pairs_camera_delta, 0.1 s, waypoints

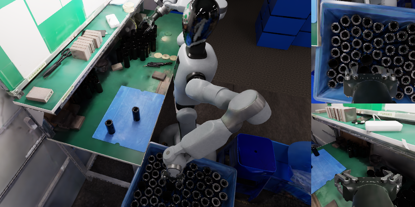R -113 -551 1457, -74 64 21, -43 -69 59, 102. L 84 420 1022, 0 65 76, 98 16 -13, 65. Camera 1093, 0 -64 -77

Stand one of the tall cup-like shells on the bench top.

L: position x=+0 y=+26 z=+38 rotation rx=+0.6 ry=+0.0 rz=+0.1 grip=-2
